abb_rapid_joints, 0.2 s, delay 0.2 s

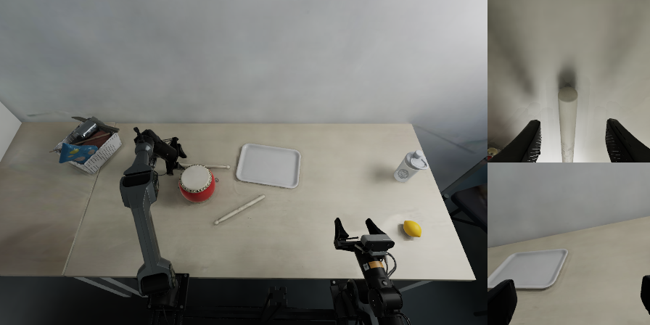R joints -1 -1 0 6 16 5, 179 -279 203, 98 13 -16, 10 -97 -20, 100. L joints 14 141 -110 -30 65 -61, 497 332 29, 15 -41 -90, 99 0 16, 50. Camera -144 35 1022, 55 3 -84, 4 -100 -1
T_ROB_R: MoveAbsJ [-1.2,-0.5,-0.3,5.7,15.7,4.6], vmax, fine, tool0;
T_ROB_R: g_MoveTo 100.0;
T_ROB_L: MoveAbsJ [14.1,141.1,-109.9,-29.7,65.2,-60.6], vmax, fine, tool0;
T_ROB_L: g_MoveTo 50.3;

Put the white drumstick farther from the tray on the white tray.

T_ROB_L: MoveAbsJ [14.6,143.2,-108.4,-32.3,62.6,-56.6], vmax, fine, tool0;
T_ROB_L: g_MoveTo 42.6;
